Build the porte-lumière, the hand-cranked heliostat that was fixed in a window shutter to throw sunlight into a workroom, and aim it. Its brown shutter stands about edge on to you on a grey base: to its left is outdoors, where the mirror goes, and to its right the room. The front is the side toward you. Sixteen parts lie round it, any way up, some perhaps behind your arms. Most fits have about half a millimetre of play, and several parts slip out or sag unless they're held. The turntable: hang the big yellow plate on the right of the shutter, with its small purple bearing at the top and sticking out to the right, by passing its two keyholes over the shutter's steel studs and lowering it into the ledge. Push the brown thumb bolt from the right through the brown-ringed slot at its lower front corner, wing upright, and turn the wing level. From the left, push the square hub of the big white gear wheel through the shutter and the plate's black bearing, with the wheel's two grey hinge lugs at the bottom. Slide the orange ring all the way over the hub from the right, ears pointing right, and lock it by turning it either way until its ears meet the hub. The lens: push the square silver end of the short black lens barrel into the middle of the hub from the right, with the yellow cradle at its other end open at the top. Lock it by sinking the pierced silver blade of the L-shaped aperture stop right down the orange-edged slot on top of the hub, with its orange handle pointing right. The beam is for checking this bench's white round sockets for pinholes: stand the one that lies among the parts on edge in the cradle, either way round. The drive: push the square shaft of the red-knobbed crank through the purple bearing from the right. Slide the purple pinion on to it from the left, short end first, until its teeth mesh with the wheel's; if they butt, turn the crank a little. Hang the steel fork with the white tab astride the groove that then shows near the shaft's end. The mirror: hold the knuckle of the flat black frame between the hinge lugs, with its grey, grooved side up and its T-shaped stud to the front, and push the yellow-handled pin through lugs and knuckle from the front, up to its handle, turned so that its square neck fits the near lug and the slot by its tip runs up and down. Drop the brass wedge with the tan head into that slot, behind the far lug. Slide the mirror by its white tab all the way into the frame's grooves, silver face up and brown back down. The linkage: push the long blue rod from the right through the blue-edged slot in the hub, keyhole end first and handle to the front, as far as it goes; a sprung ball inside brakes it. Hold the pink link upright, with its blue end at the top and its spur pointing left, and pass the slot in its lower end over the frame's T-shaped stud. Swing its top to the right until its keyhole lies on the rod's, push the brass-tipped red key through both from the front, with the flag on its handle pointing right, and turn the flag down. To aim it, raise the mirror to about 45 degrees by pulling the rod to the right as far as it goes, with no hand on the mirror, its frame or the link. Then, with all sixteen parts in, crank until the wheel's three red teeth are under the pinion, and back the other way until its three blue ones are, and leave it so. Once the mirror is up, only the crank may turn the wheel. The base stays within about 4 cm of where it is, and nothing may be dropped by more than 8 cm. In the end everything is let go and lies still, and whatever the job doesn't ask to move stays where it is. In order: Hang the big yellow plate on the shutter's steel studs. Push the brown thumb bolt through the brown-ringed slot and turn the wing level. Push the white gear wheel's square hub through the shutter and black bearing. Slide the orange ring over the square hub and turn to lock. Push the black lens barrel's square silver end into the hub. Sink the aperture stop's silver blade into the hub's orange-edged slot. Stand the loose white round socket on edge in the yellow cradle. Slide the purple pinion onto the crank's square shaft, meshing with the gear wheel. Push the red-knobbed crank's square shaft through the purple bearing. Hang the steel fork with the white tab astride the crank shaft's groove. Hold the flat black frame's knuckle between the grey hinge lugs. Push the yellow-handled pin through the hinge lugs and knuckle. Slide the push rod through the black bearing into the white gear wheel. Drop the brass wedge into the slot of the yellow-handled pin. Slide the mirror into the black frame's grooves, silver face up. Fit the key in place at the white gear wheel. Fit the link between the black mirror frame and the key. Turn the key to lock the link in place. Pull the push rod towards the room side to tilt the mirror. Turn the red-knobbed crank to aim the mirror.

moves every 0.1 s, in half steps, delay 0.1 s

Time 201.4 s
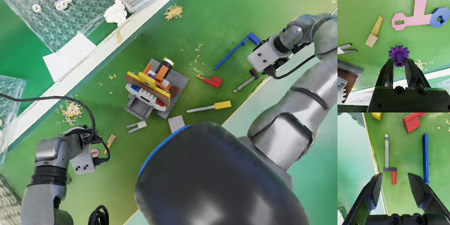C579 R565677322475596485441497581047e574600300 L446680274496597526401500485018e450614226

R527504493498502490500 L503474506
R524504493497502492500 L503476506
R523502494499502493500 L500478506
R523502494499500493500 L501476504
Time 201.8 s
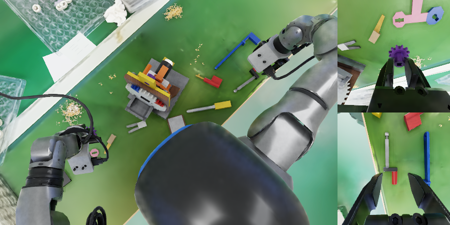C579 R566677322476596485442498581047e574601300 L446676274496597526401500485018e450612226

R517502494 L501476504
R511500497 L503482506
R507500499 L501490507
L500494506
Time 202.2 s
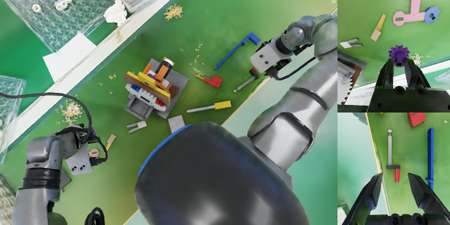C579 R568677321478596485442499581047e574601300 L446674274496597526401500485018e449611225

L500494506
L499494507
L499494507
L499494504
L499496504
